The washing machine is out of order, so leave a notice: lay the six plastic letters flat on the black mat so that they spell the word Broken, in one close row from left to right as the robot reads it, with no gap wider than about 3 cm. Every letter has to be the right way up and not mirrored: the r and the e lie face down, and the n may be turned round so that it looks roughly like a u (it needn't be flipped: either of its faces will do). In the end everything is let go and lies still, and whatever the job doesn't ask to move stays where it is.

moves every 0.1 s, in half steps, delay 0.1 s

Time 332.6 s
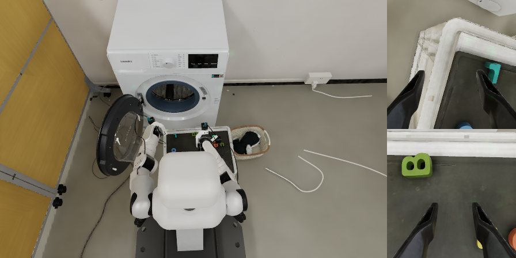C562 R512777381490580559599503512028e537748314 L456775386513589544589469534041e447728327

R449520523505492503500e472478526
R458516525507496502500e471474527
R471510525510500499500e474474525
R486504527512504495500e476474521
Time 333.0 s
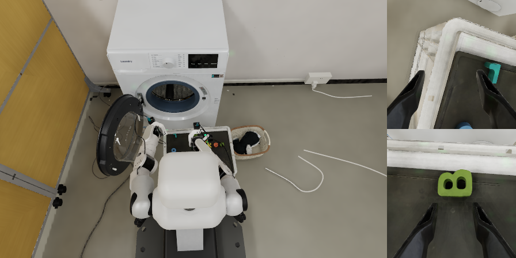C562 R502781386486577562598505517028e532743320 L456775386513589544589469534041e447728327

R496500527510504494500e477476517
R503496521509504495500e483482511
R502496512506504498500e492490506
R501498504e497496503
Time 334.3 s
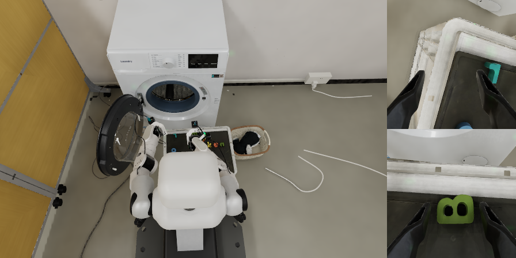C562 R502782391491572569599499514040e527739323 L456775386513589544589469534041e447728327

R500506500
R500506500
R500508500
R500508500
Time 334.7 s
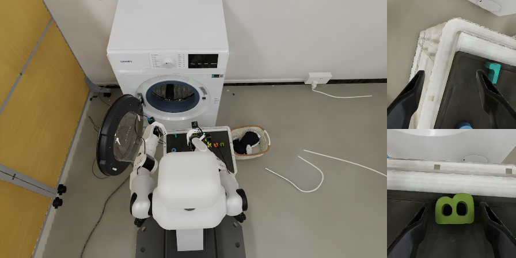C562 R502784391491572569599499514040e525739323 L456775386513589544589469534041e447728327

R500506500
R500506500
R498504501
hold
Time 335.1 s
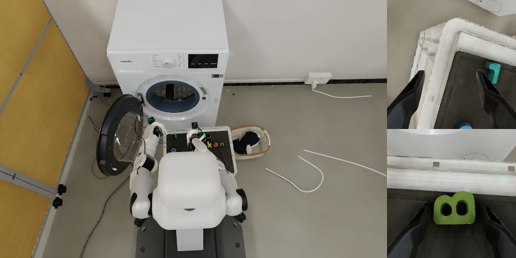C562 R502785391491572569599499514040e524738323 L456775386513589544589469534041e447728327

hold
hold
hold
R500500500501500502484
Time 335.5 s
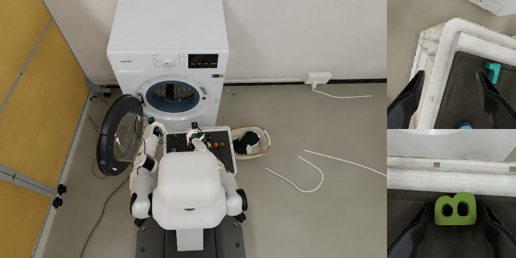C562 R502785391491572569599499514040e523738323 L456775386513589544589469534041e447728327

R500500500501500502484
R503504497500500500491
R503502497499500498494
R502502499499500498494
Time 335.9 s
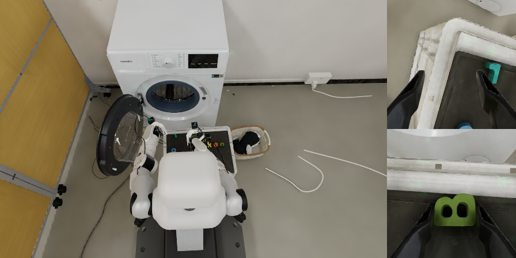C562 R502785391490572569599500514031e524738323 L456775386513589544589469534041e447728327

R502502499500500500494
R502490499500500500504
R502478499
R517450489
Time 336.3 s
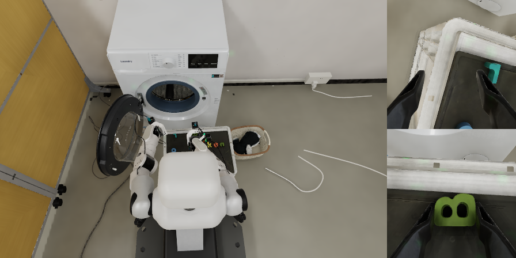C562 R502784391491572568599500514031e527739323 L456775386513589544589469534041e447728327

R535428476
R527452479
R509486492
hold
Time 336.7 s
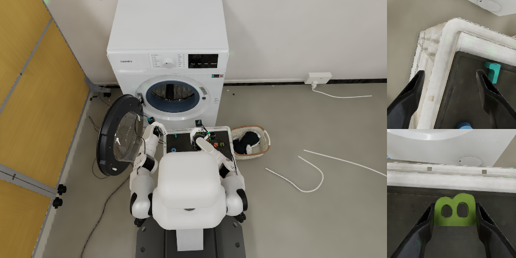C562 R507774388490572569599500514031e538741322 L456775386513589544589469534041e447728327

hold
hold
R499500496e502504496
R501508486498500504500e504516486
R508518472495504510500e509528471
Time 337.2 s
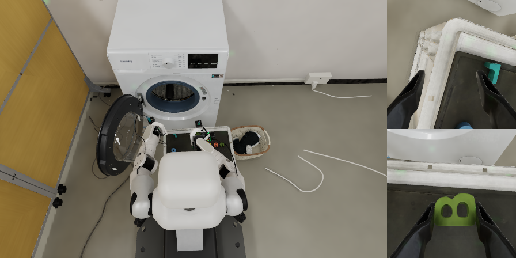C562 R507774387490572569599500514031e539742321 L456775386513589544589469534041e447728327

R520524462495510512500e513538457
R539524456496516511500e517544443
R561522451498522507500e518544432
R581520447500528503500e519540423
